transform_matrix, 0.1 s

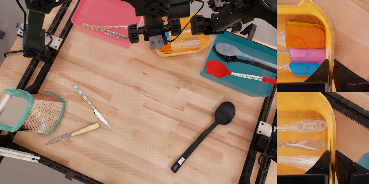R 311 -99 66, 7 21 -98, 50 -85 -14, 2. L 211 69 66, 7 -12 -99, -50 86 -14, 2. Camera -102 6 700, 15 6 -99, 39 -92 0
right matrix: 0.862 0.502 0.067 0.311 0.481 -0.852 0.205 -0.099 0.160 -0.145 -0.976 0.066; gripper: 0.002
left matrix: -0.865 -0.498 0.065 0.211 -0.502 0.857 -0.119 0.069 0.003 -0.135 -0.991 0.066; gripper: 0.002

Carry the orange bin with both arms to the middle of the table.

right matrix: 0.860 0.506 0.063 0.282 0.484 -0.849 0.210 -0.098 0.160 -0.151 -0.976 0.086; gripper: 0.000
left matrix: -0.868 -0.492 0.071 0.182 -0.497 0.859 -0.124 0.071 0.000 -0.143 -0.990 0.087; gripper: 0.000
